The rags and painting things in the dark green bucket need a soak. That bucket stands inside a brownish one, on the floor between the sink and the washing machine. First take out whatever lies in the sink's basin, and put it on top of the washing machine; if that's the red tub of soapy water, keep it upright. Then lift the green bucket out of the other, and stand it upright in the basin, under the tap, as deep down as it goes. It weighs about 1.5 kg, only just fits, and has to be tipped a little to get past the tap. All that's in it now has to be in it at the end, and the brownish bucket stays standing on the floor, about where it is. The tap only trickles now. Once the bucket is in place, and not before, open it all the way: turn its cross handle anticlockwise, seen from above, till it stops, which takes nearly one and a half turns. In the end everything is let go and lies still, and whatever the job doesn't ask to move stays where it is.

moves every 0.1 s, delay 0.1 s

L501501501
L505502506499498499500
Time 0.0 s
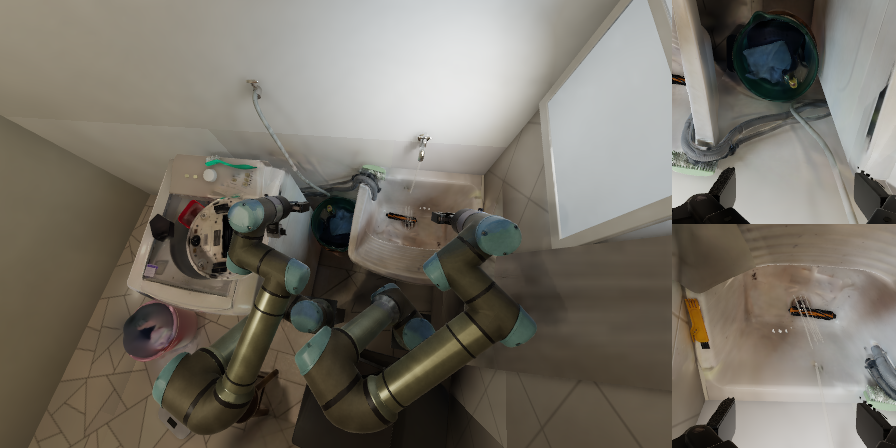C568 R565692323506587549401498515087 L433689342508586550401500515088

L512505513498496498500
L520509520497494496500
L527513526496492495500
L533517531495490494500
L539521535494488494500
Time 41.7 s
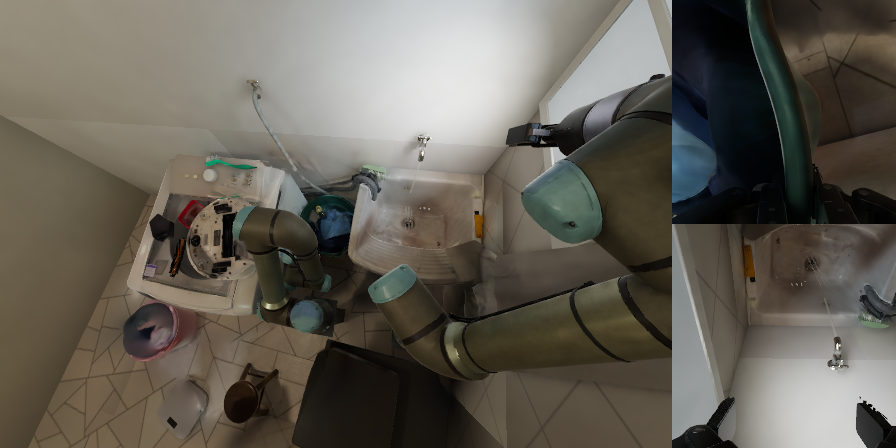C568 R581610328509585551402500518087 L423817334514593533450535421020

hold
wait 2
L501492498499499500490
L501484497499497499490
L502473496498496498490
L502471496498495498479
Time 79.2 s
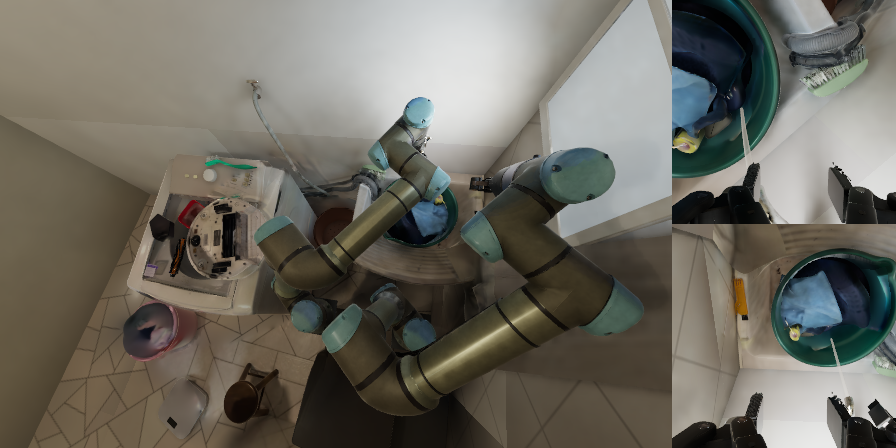C568 R577652327510590543402503518050 L539700391506595529441480578054

R502485501501500501500 L505496504501502501500
R502485501 L505496504
R502484501 L506496504
R502485501501500500500 L506497503
R502484500 L506497504
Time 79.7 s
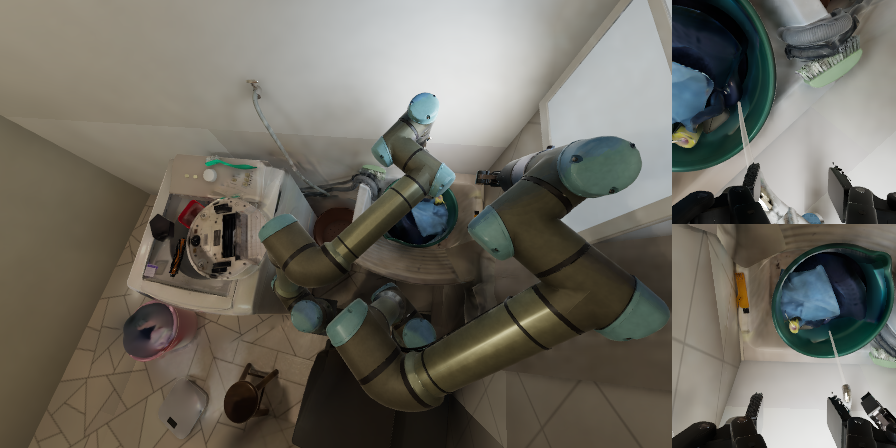C568 R578645327510589544402502518050 L542698392506595530442479579054

R503484500502500500500 L506497504500501501500
R503484501 L506497504
R502486501 L505497503
R502486501501500500500 L505497503
R502486501 L506497504
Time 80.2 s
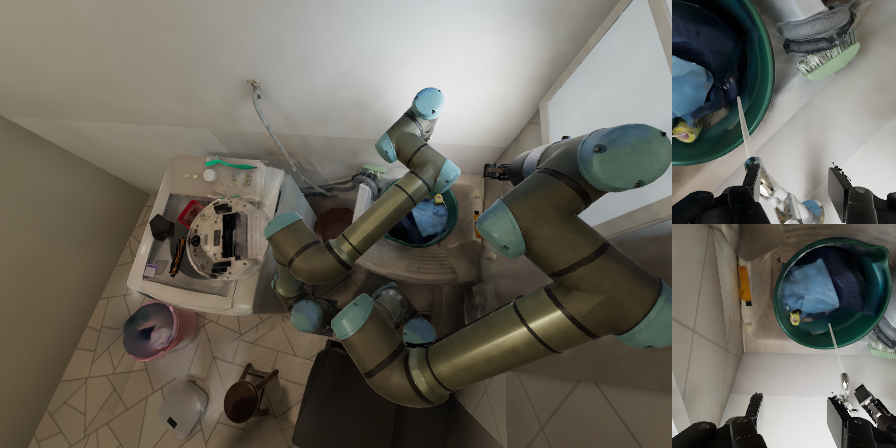C568 R579637327510588546402502518050 L544696394506595530443478579054

R502484501 L507497504
R502484501501500501500 L507497504
R502484500 L506497503
R502485500 L506498504
R502484501501500500500 L506497504
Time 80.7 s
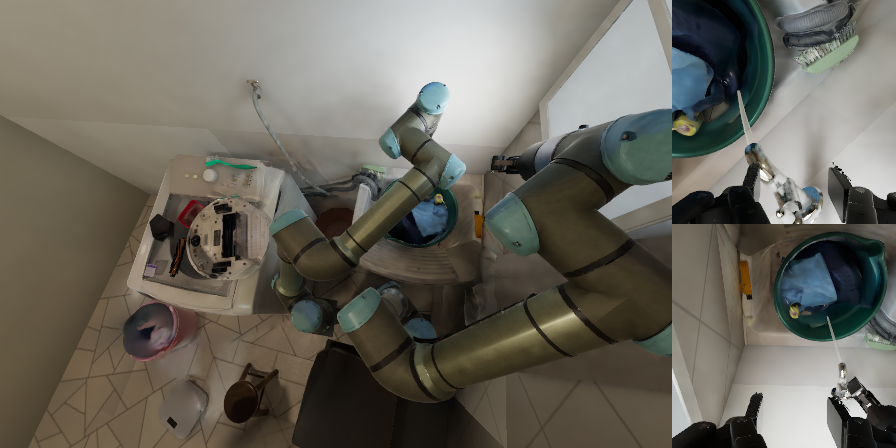C568 R579630327510587548402501518050 L547694395506595530443478579054

R502486501 L506498504
R502485501 L506497503
R502486501501500500500 L506498504
R503485501 L506497504
R503487501502500500500 L506498504
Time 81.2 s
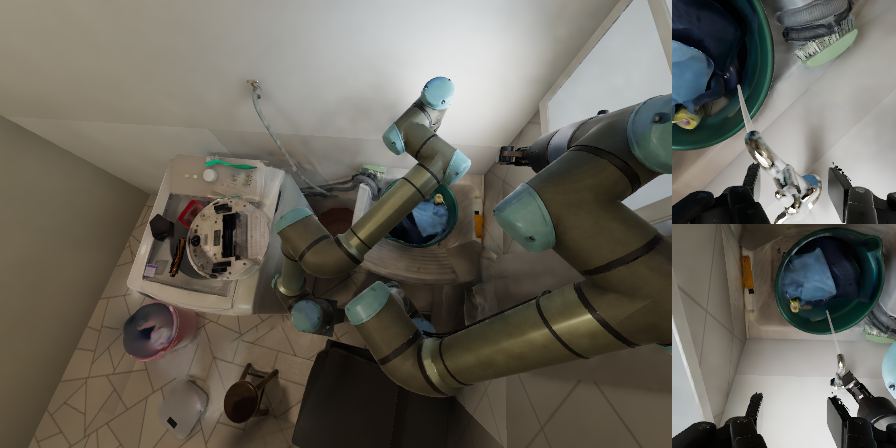C568 R580623327510586549402501518050 L549692397506595530443478579054

R502487501 L505498503
R501490500 L505498503
R501490500 L504498502
R502492500 L504499502
R502492501501501501500 L504499502
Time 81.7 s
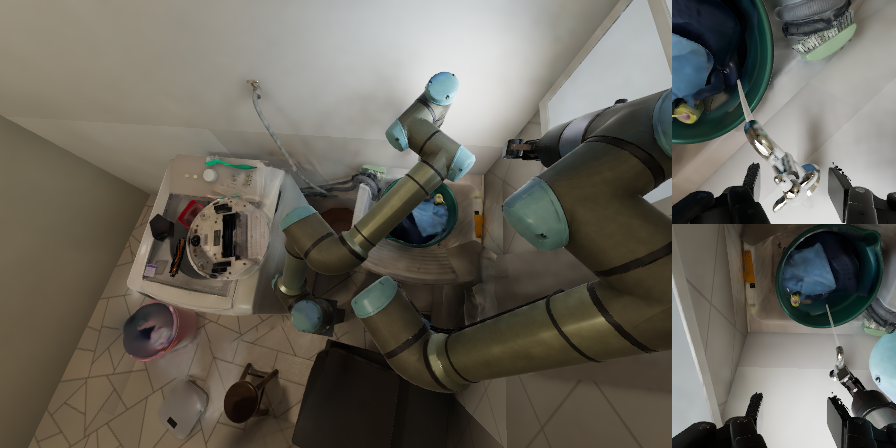C568 R580618327510586550402501518050 L551690398506595530443478579054

R502493501 L504500502
R501495501 L503500502
R501496501 L502500501
R501497501 L502500502
R501495501 L503500502
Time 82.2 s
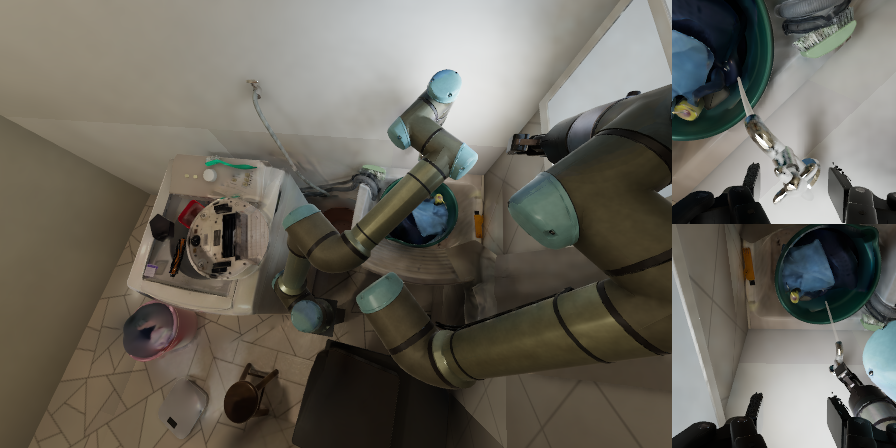C568 R581615327510585551402500519050 L552689399506595530443478579054

R501496500 L503500502
R501496500 L503500501
R501497500 L502500501
R502497501 L502500501
R501498501 L502500501
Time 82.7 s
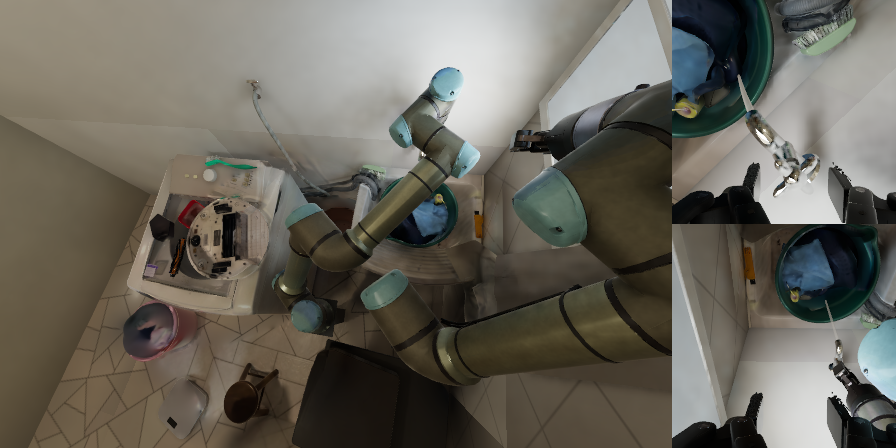C568 R581613327510585551402500519050 L553689399506595530443478579054

R501498501501500500500 L502501501
R501498501 L502501501
R501498500 L502501501
R501498500 L502500501
R501498500 L502501501
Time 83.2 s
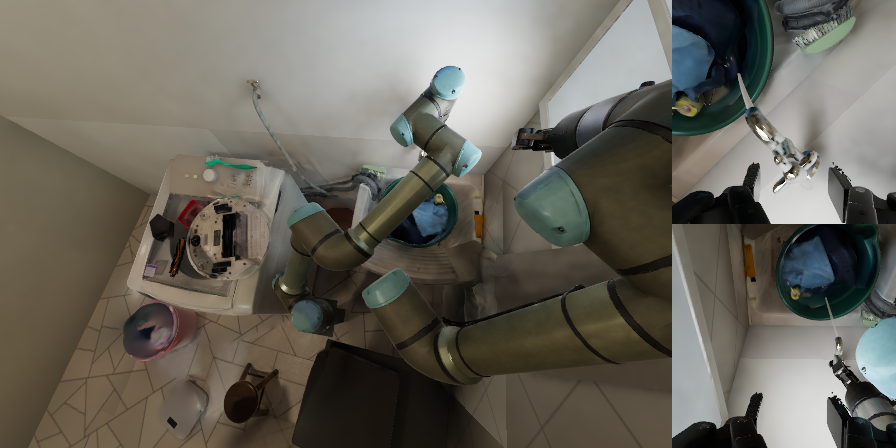C568 R581612327510585552402500519050 L554688400506595530443478579054

R501498501 L501500501
R501498501 L501501501
R501498501 L502500501
R501498501 L502501502
L502501501
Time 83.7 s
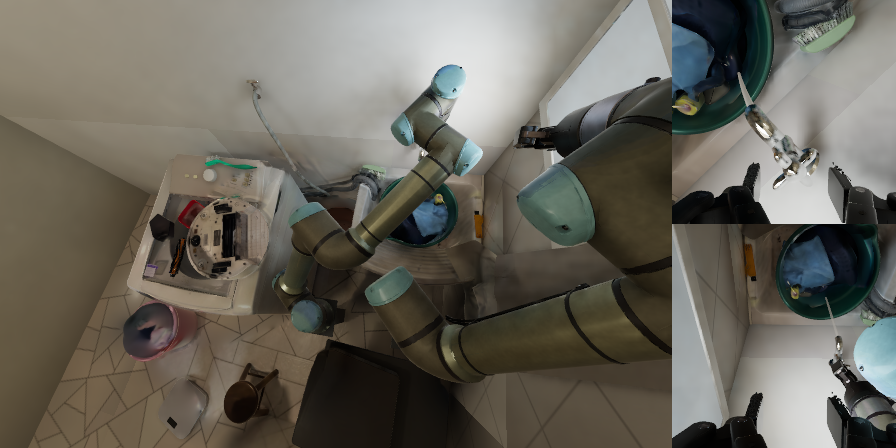C568 R581610327510585552402500519050 L555688400506595530443478579054

hold
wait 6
L500501501
L500502501
L500503501
L499502501
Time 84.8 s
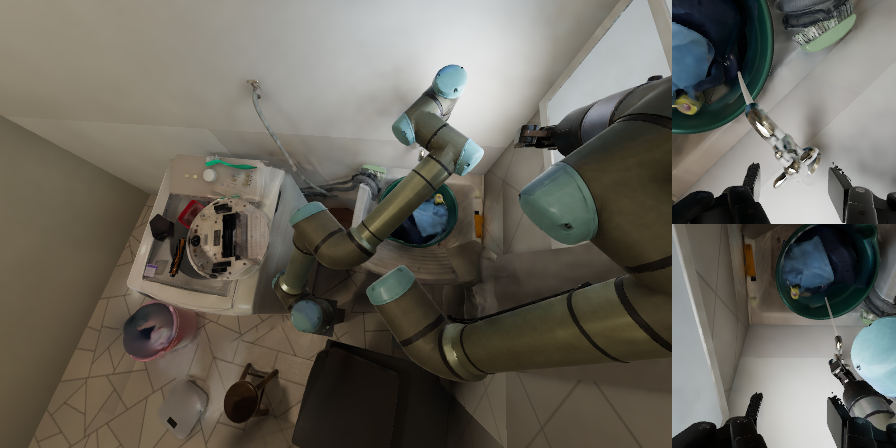C568 R581610328510585552402500519050 L555689400505595530443478579054

L499501501
L499500501
L499501501
hold
L499500501
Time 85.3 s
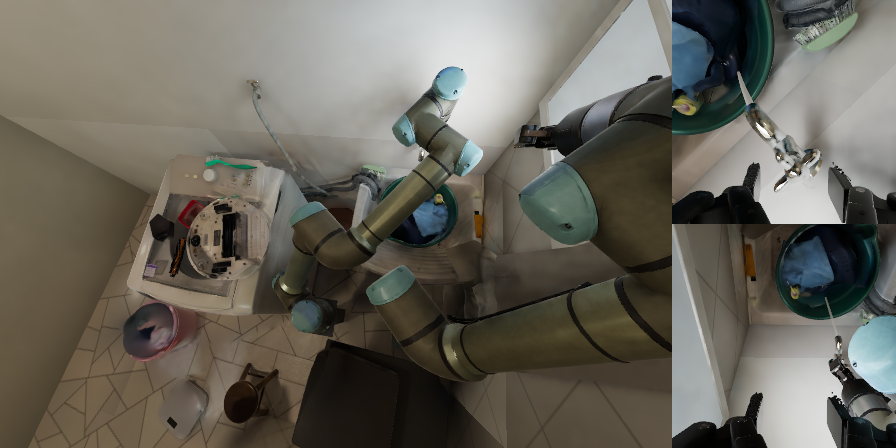C568 R581610328510585552402500519050 L555690401505595530443478579054

L499500501
L499501501
L499502501
L499501501
hold
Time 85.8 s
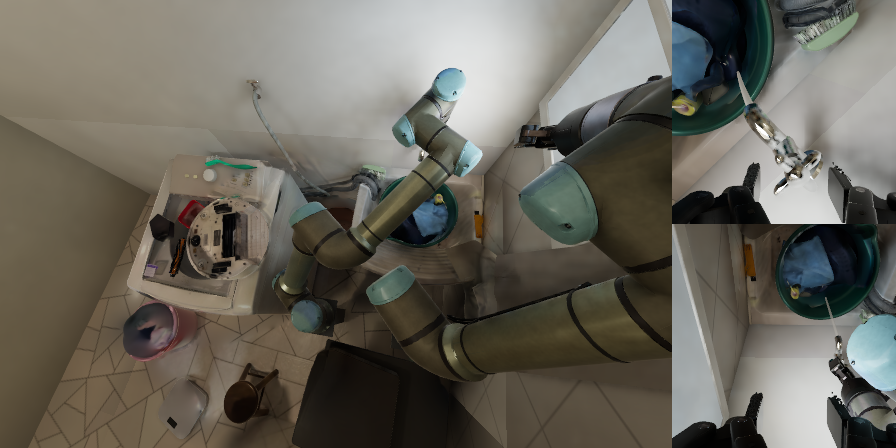C568 R581610328510585552402500519050 L555692401505595530443478579054

L499500501
L499500501
L499501501
L499501501
L499501501
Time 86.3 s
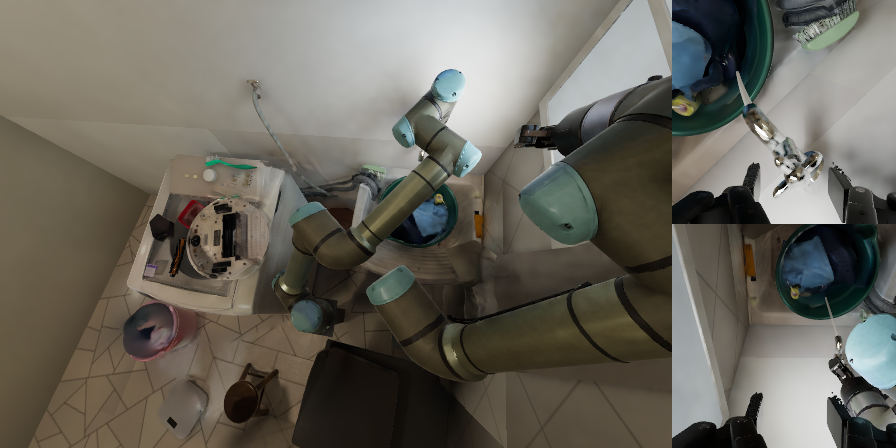C568 R581610328510585552402500519050 L555693402505595530443478579054

hold
L499501500
L499500501
L499501501
hold
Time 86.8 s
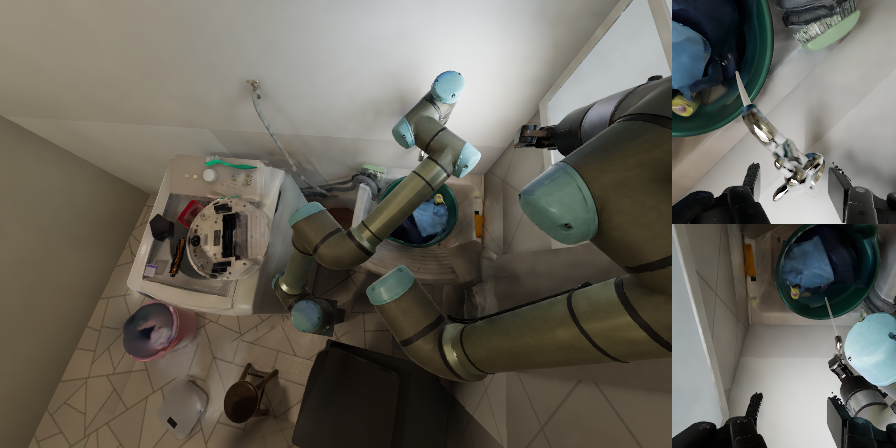C568 R581610328510585552402500519050 L555694402505595530443478579054

L500501501
L499501501
L499502501
L499503501
hold
